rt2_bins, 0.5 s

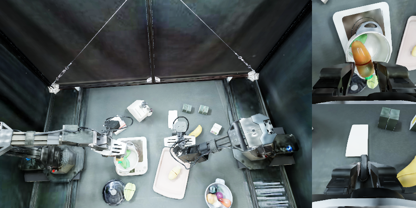R 112 -108 13, 72 -1 -69, -2 -100 -2, 14. L -11 175 135, -7 -24 -97, -21 -94 25, 33. Camera -175 1 1009, 42 -1 -91, -6 -100 -2

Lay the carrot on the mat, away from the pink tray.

0 128 128 128 128 128 128 255 130 137 130 134 126 134 142
